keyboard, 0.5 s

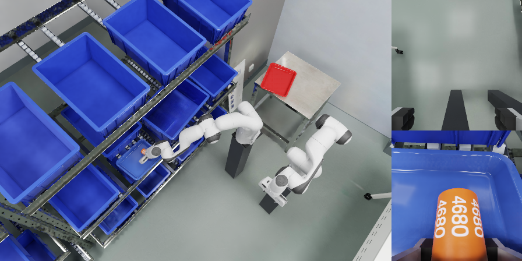R -413 2114 968, -40 86 32, 62 -1 79, 43. L 469 1812 531, -2 100 -1, -66 0 75, 78. Camera 2126, -1 87 49, 100 1 0

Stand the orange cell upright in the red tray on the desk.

R> r13 x43
